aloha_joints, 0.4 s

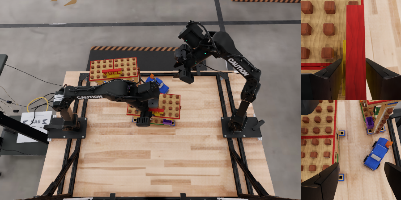R joints -31 104 130 -86 -15 -22, 167 -101 357, 3 55 -84, 100 -8 -2, 53. L joints 2 105 107 -61 4 6, 5 5 256, -4 -51 -86, -100 9 -1, 24. Camera -296 6 1050, 42 1 -91, 0 -100 -1
[0.034, 1.840, 1.863, -1.059, 0.068, 0.113, 0.30, -0.535, 1.810, 2.269, -1.502, -0.259, -0.387, 0.66]

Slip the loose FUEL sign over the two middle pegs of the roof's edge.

[0.034, 1.840, 1.860, -1.056, 0.068, 0.113, 0.49, -0.535, 1.810, 2.269, -1.502, -0.259, -0.387, 0.65]
